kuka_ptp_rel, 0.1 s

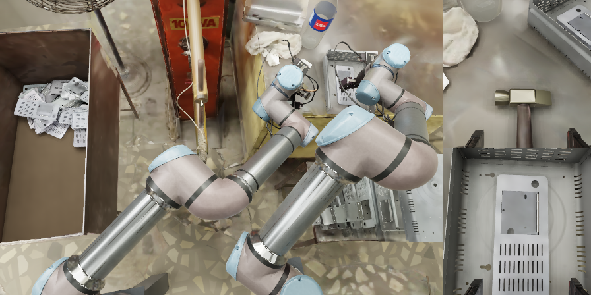R joints 44 -38 73 -133 -88 146, 657 -715 64, 12 -7 -99, -19 -98 4, 87. L joints 36 -12 29 -136 -88 -184, 707 -476 55, 30 -36 -89, -75 -66 1, 87. Camera 179 -32 1147, 28 -10 -95, -17 -98 5

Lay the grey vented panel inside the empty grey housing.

R: GRIP(87.6)
L: PTP_REL {A1 -0.02, A2 0.08, A3 -0.21, A4 0.13, A5 0.01, A6 -0.02}
L: GRIP(87.1)
